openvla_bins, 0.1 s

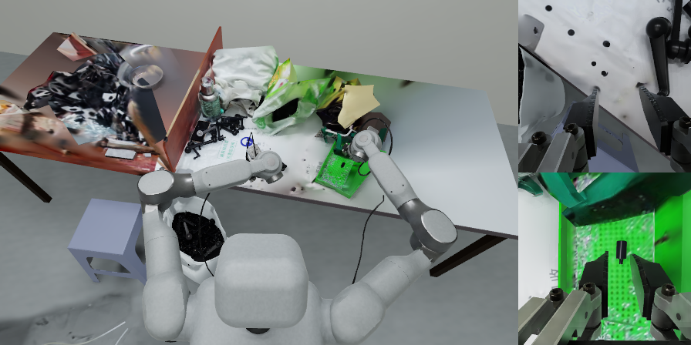R 390 -71 1344, 7 12 99, 86 50 -13, 21. L -15 16 1294, -14 16 98, 86 -47 20, 32. Camera 1173, 2 -56 -83

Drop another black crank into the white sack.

128 128 128 128 128 128 53 141 126 129 129 129 131 80
